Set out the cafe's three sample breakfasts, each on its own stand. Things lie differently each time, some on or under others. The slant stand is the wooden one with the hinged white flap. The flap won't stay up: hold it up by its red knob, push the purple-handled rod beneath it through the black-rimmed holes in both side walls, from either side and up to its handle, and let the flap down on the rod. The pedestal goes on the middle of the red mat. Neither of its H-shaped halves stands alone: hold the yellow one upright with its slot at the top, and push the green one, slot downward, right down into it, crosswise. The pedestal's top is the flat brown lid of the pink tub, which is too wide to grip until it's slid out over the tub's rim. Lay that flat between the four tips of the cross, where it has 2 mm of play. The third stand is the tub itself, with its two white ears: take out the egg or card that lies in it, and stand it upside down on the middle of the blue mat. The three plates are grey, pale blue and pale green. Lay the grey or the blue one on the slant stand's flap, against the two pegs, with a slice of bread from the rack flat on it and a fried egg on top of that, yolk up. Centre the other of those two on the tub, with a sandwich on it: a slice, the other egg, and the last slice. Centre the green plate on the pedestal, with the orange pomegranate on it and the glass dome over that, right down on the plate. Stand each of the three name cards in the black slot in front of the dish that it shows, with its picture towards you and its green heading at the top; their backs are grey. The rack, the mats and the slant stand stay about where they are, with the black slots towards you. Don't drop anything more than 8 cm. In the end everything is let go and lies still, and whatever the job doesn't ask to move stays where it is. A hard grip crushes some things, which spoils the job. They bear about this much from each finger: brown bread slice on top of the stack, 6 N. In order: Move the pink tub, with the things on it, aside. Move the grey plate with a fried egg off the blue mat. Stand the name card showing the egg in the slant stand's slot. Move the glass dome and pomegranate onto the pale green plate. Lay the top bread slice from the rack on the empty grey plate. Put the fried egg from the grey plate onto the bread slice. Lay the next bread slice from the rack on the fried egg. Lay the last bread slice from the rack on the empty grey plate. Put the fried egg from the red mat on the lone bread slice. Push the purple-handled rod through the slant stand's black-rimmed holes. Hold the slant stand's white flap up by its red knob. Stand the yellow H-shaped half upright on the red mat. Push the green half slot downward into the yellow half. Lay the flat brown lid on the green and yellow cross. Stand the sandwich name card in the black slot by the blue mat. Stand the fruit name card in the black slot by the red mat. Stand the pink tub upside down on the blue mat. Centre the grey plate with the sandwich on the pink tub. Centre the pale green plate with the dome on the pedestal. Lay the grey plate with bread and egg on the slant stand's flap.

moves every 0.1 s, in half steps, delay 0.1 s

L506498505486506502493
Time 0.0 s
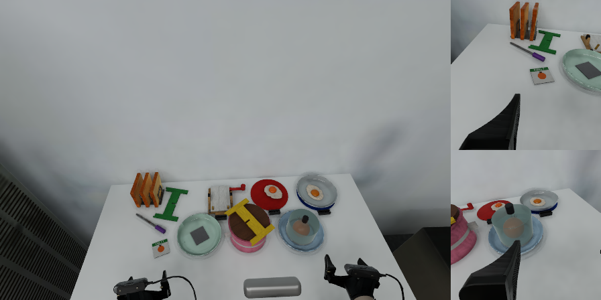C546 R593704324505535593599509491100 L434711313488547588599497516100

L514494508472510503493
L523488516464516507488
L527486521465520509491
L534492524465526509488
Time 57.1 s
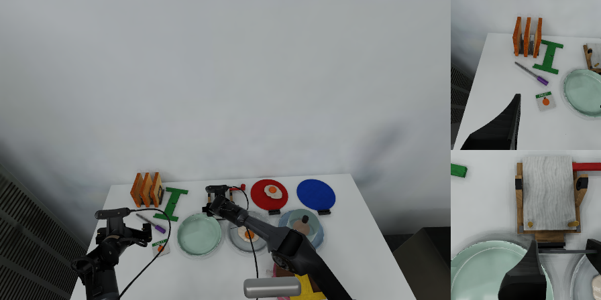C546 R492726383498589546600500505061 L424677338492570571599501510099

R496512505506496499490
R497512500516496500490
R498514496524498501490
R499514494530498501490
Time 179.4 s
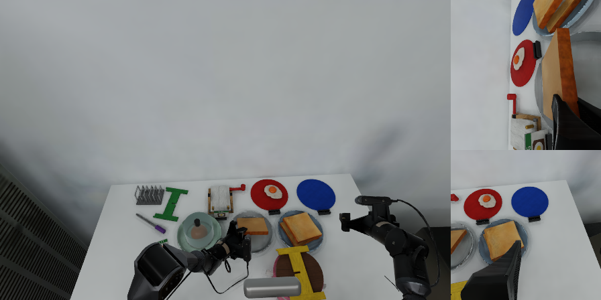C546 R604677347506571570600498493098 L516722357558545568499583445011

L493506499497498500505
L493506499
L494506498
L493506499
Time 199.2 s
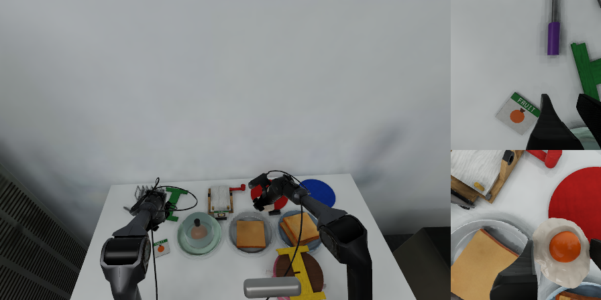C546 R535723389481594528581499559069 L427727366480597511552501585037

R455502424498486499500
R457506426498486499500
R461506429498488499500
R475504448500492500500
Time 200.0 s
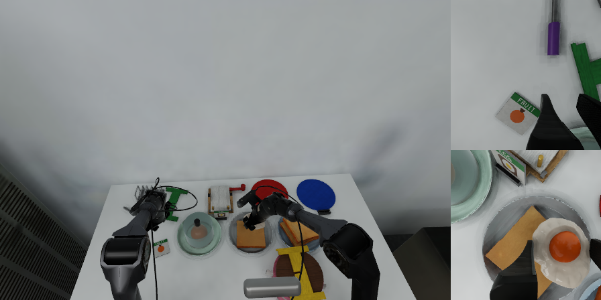C546 R523725370477594525574500567069 L427727366480597511552501585037

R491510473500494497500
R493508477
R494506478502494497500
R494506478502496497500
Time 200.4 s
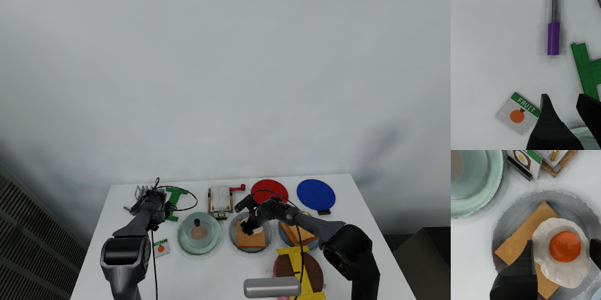C546 R521726367476594524573501568069 L427727366480597511552501585037

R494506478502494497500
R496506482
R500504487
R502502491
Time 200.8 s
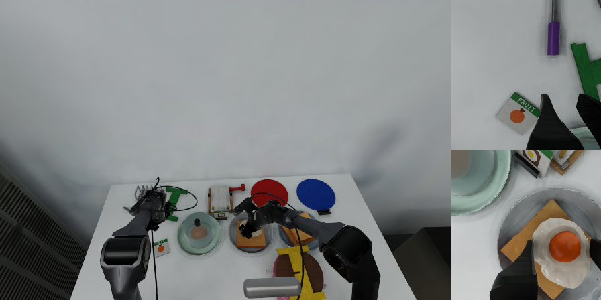C546 R520727364476594525572500569069 L427727366480597511552501585037

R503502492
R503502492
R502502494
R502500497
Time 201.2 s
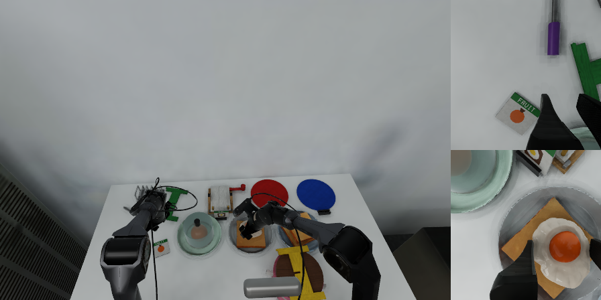C546 R520727364476594525571499570069 L427727366480597511552501585037

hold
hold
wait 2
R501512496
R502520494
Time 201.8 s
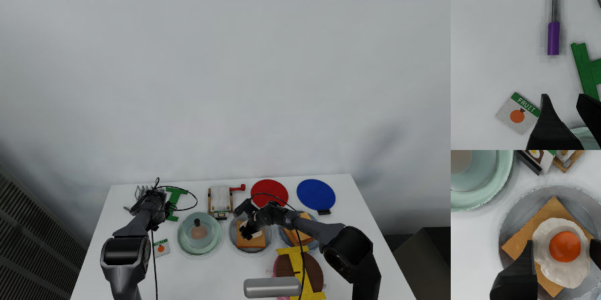C546 R520727363477594525571499570069 L427727366480597511552501585037

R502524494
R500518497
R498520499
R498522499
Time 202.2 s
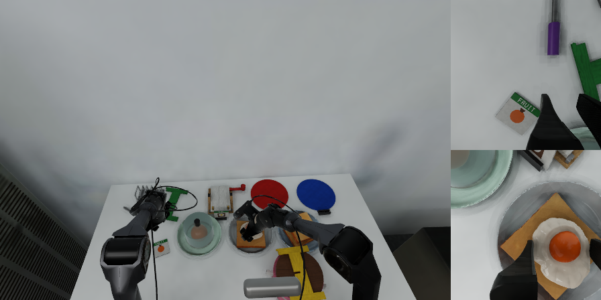C546 R521729363476594526571499570069 L427727366480597511552501585037

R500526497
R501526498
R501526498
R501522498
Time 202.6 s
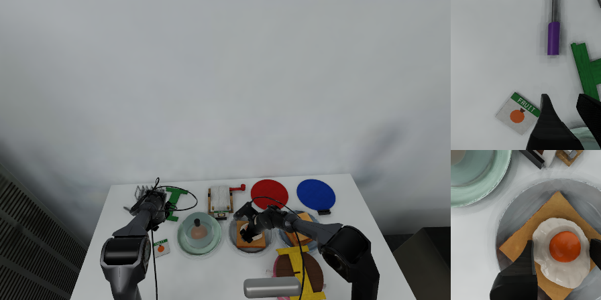C546 R521732363476594526571499570069 L427727366480597511552501585037

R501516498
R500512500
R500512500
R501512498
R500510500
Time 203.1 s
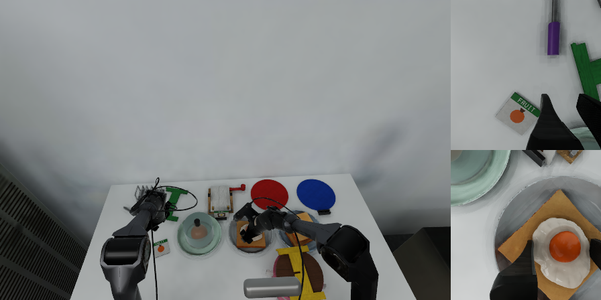C546 R521733362476594526571499570069 L427727366480597511552501585037

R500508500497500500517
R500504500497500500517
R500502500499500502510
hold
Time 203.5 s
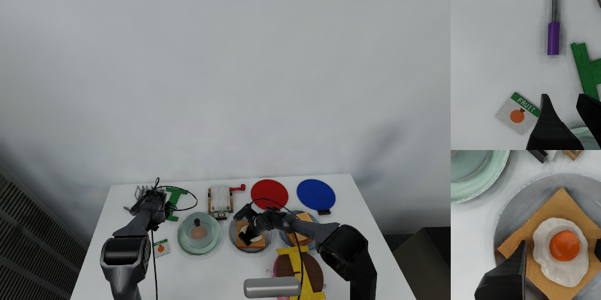C546 R521734362477594525571499571085 L427727366480597511552501585037

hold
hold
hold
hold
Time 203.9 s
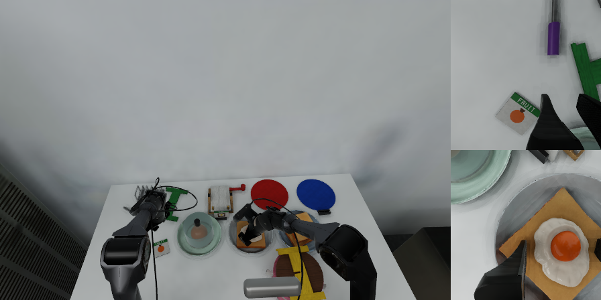C546 R520734362476594524571500571085 L427727366480597511552501585037

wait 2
L473494515500500500495
L453490527500500500495
L441486533
L457490522
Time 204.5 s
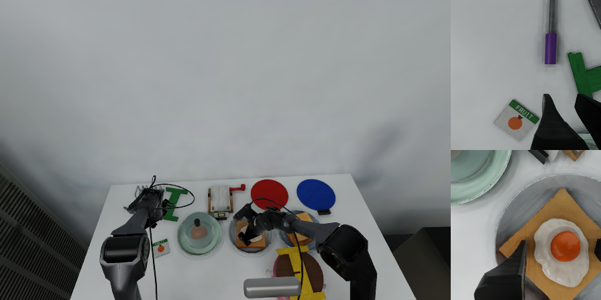C546 R520734362476594525571500571085 L424727369480597513552499585033

L465496516
L469502514
L469504514
L473502512
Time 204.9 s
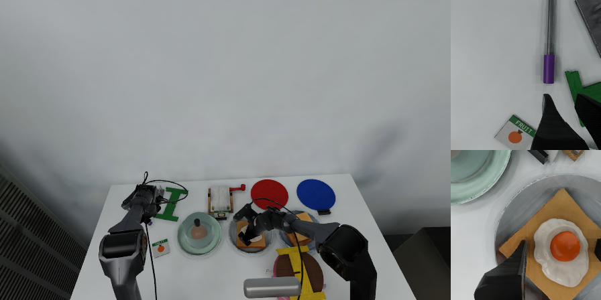C546 R520734362476594525571500571085 L418727373480597513552499585033

L477502510
L481500508
L481500508
L481500508498500499500
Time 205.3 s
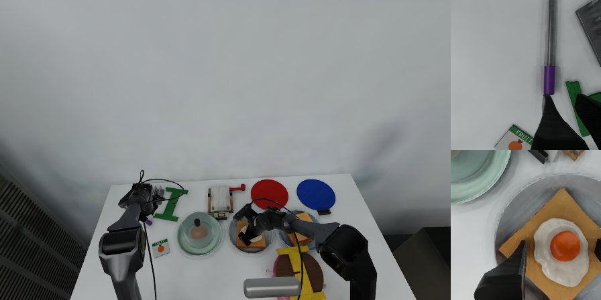C546 R520734362476594525571500571085 L414727375480597513552499585033

L482500506
L486500505
L492500501
L496498499
